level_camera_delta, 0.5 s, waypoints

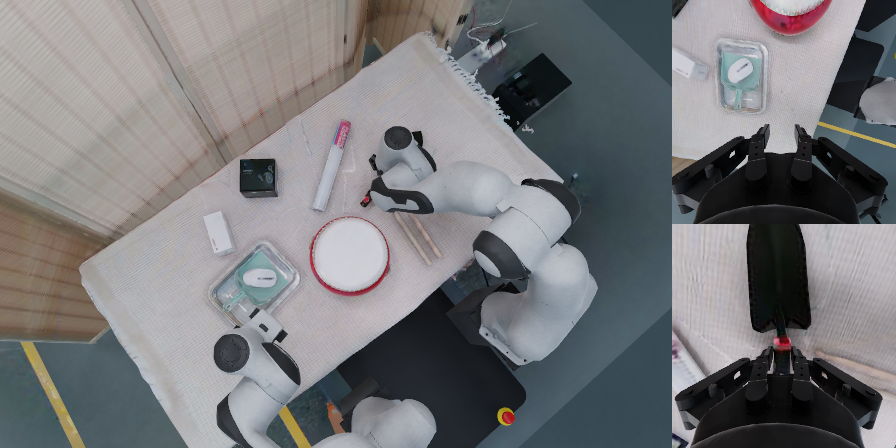R 157 1441 460, 1 100 0, 77 -1 -63, 28. L -191 1228 -48, 0 100 0, 78 0 -63, 40. Camera 1484, 0 98 21, 100 0 0

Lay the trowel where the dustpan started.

R500514500500500500472 L500500500500500500501
